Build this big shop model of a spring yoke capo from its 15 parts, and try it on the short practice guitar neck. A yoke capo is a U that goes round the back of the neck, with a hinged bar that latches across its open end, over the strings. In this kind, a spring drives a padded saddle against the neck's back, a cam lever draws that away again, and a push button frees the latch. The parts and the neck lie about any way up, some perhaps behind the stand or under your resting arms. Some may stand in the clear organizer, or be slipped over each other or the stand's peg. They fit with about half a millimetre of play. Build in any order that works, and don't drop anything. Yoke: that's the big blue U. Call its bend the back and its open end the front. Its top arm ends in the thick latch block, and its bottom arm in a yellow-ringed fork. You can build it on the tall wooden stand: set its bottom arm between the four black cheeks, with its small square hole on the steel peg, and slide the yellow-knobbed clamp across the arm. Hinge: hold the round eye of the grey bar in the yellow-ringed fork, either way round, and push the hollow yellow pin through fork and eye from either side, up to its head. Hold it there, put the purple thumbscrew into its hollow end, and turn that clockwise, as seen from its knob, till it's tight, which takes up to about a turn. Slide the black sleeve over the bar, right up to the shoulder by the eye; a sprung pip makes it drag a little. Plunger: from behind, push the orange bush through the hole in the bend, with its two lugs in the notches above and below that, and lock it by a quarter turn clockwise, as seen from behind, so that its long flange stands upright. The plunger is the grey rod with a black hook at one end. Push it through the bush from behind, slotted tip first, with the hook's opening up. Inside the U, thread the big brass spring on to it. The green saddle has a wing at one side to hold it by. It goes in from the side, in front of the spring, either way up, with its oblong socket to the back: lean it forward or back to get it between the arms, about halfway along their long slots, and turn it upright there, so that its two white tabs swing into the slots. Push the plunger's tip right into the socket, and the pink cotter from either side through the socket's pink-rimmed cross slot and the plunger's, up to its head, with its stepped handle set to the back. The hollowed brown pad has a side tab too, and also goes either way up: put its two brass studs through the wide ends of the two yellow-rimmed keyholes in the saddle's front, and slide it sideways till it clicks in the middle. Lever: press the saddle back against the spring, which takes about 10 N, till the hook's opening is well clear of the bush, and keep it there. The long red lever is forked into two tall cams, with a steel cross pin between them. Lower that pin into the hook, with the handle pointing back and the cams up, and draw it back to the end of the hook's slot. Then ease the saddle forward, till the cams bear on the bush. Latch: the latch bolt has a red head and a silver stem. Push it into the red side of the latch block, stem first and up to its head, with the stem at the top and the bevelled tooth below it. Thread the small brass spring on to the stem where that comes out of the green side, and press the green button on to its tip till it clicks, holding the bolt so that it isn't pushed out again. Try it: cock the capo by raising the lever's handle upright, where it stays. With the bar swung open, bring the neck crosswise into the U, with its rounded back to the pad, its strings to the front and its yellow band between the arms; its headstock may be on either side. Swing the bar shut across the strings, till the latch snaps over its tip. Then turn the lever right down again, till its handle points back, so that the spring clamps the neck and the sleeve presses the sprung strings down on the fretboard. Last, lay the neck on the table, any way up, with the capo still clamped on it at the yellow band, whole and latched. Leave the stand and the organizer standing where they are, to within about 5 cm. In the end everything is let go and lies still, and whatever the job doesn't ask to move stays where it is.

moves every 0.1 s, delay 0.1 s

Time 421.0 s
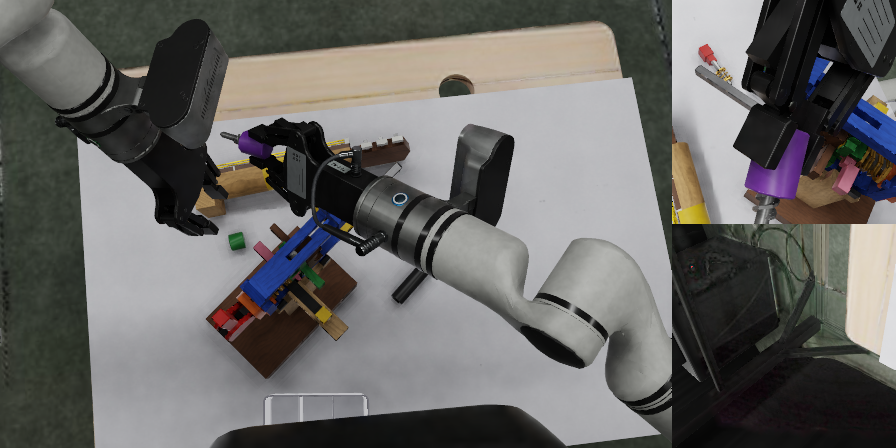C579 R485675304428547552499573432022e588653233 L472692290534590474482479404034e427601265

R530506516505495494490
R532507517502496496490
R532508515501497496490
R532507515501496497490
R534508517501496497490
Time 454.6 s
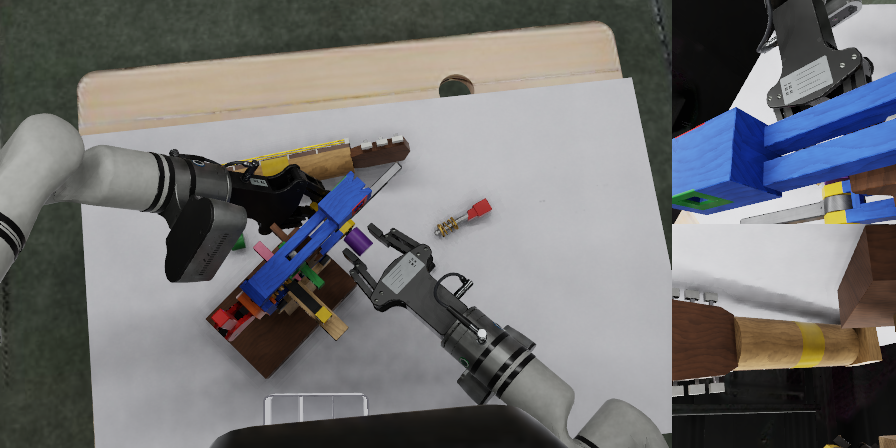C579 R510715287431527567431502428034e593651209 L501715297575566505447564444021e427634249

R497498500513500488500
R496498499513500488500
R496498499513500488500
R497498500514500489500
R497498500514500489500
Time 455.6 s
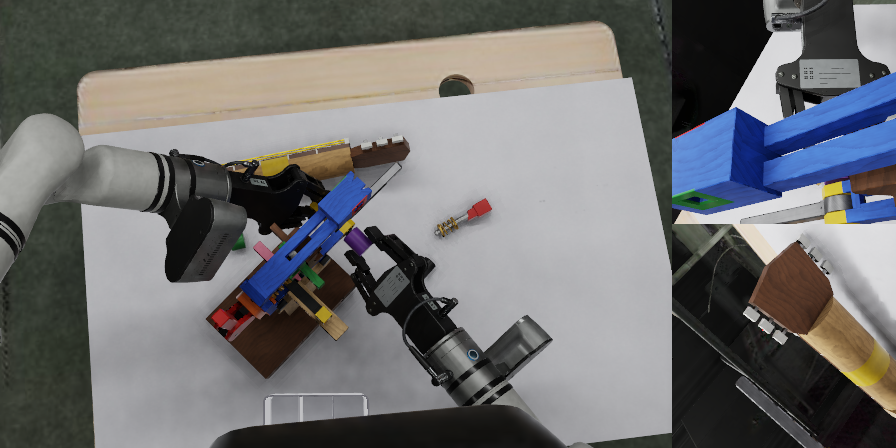C579 R511716287443522579449566445034e579653199 L501715297575566505447564444021e427634249

R496497501514499489500e490504508
R497496502514499489500
R496495501514499488500
R496495501508500495500
R497496502
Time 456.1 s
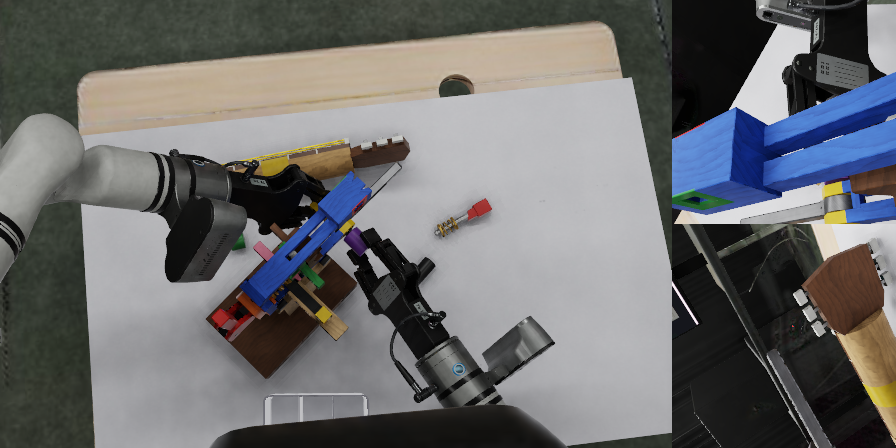C579 R511715286446515583466586462034e575655204 L501715297575566505447564444021e427634249

R497497501
R497497500
R497498500
R497498500
R497497500
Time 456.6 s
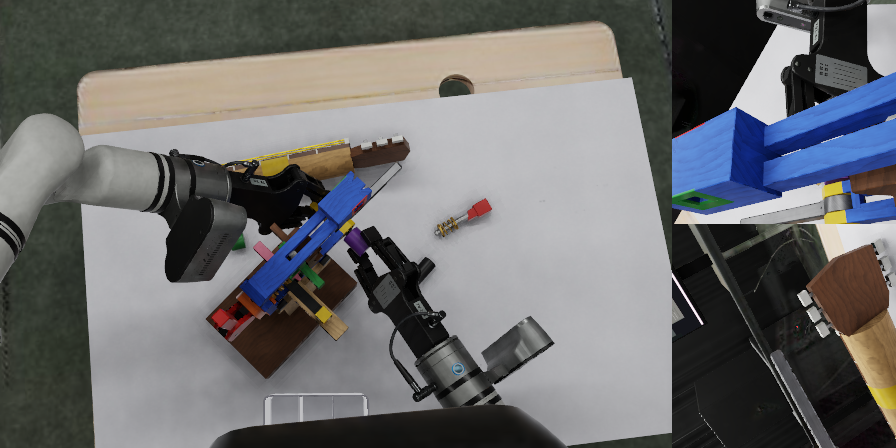C579 R511715287447514583466586463034e575655206 L501715297575566505447564444021e427634249

R496497500
R497498499
R497498499
R497497500
R497497500
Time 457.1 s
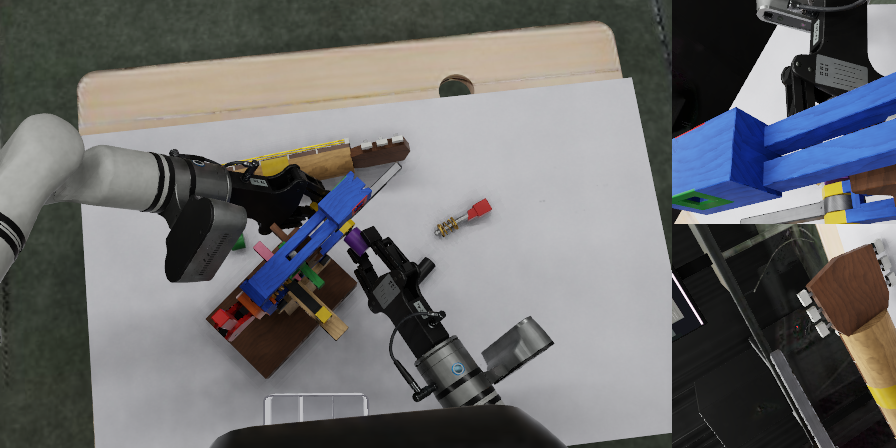C579 R511715287447514583466587463034e575655206 L501715297575566505447564444021e427634249

R497498500
R497498499
R497498499
R497498500
R497498500
R497497500
R497497500
R497498500
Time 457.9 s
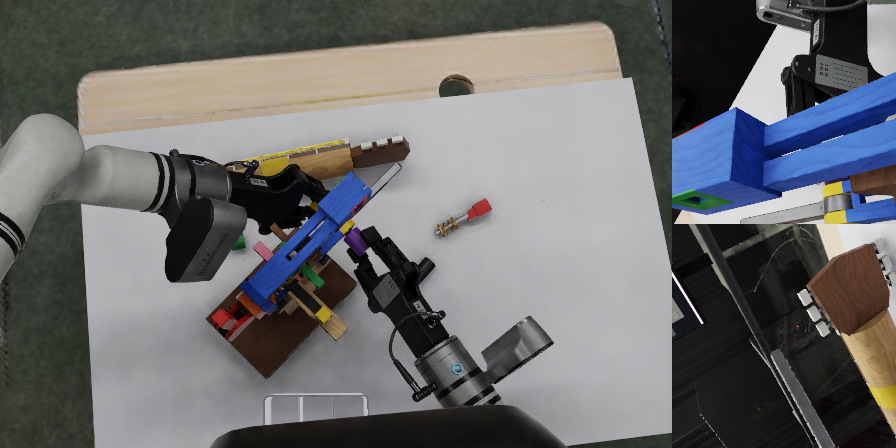C579 R511715287446514583466587463034e575655206 L501715297575566505447564444021e427634249

R497498499
R497497499
R497497500
R497498500
R497499499
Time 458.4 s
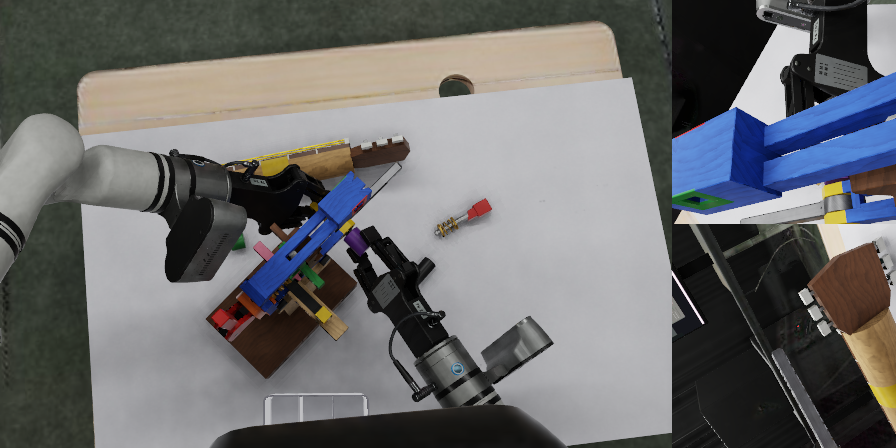C579 R511715287447514583465586464034e575655206 L501715297575566505447564444021e427634249

R497499499
R497498500500499500467
R497497500501499500467
R498498499501499500479
R497498499501499500479
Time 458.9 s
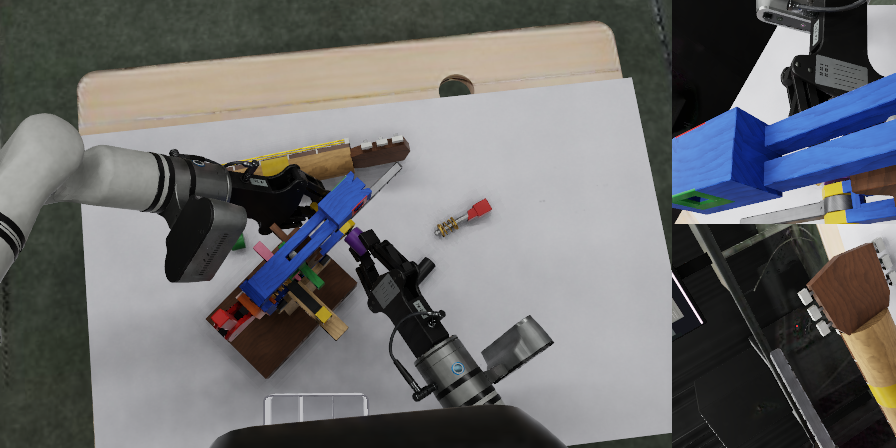C579 R511715287446514583466587463022e576655206 L501715297575566505447564444021e427634249

R497498500500500500479
R497498500
R498498499
R498498499
R497498499
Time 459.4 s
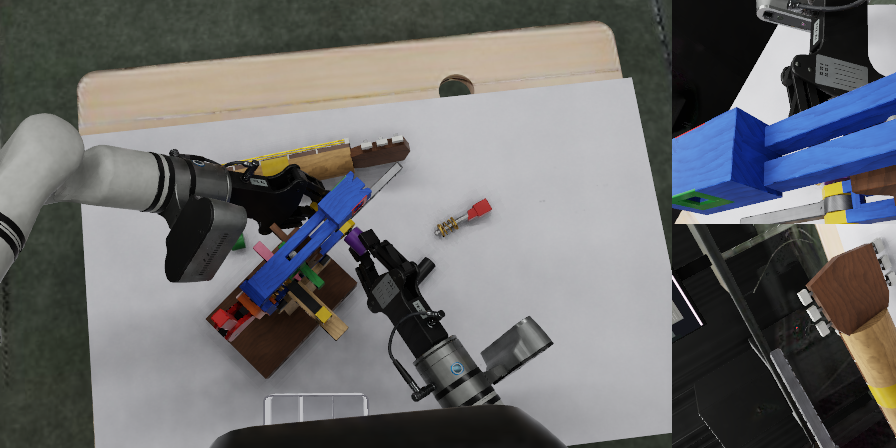C579 R511715287447515583466586463022e576655205 L501715297575566505447564444021e427634249

R497498500
R498498500
R498498500
R497498499
R497498499
R497498500
R497498500
R498498499
R497498499
R497498500
R497498500
R497498499
R497498499
R497498500
R498498500
R497498499
R497498499
R498498500
R497498500
R497498499
R497498499
R497498500497499504490
R497499500494499507490
R498498499493499507490
R498498499492499508490
R498498499492499508490
R497498499493499508490
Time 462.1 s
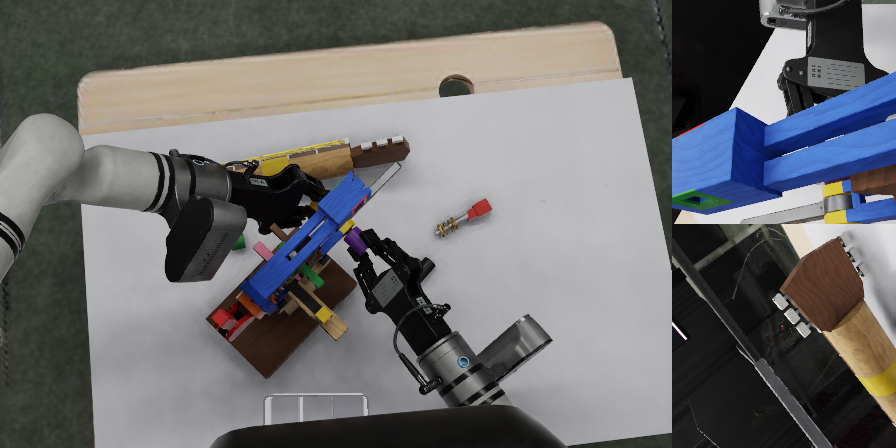C579 R510715287444518581455576452022e580654204 L501715297575566505447564444021e427634249

R497498499493500508490
R497498499493499507490
R498498499492499508490e514498507
R497498499492499508490e514499509
R497498500492499508490
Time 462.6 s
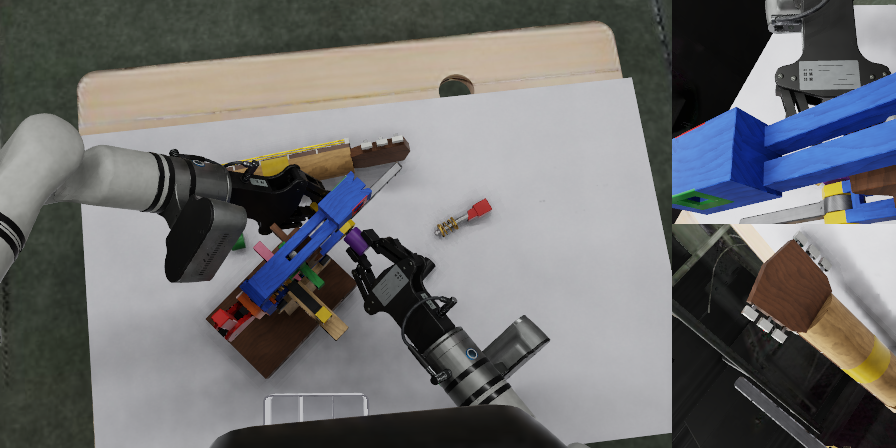C579 R510715287442522578445560442022e586653206 L501715297575566505447564444021e427634249

R497498499493499508490
R497498499493499508490
R497498499492499508490
R497498499492499507490
R497498499493499507490
